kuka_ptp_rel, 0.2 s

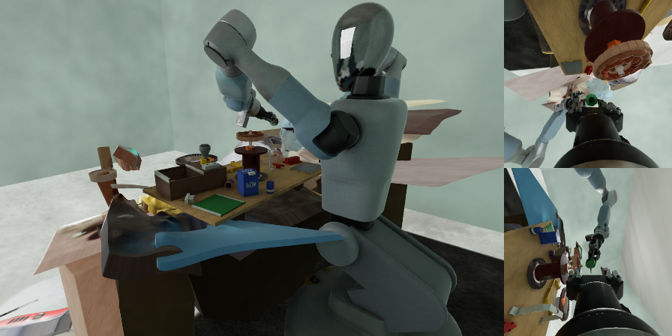R joints -76 -40 8 114 -15 40 68, 425 -178 879, 42 91 7, 10 -12 99, 60. L joints 97 58 -71 -108 73 9 -29, 443 -125 884, 13 -91 -39, 98 7 16, 38. Camera -327 901 1052, 63 -72 -29, -75 -66 -1

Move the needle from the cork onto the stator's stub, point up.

R: PTP_REL {A1 -2.04, A2 -1.05, A3 2.86, A4 0.70, A5 2.55, A6 -1.36, A7 -1.18}
R: GRIP(58.5)
L: GRIP(0.0)
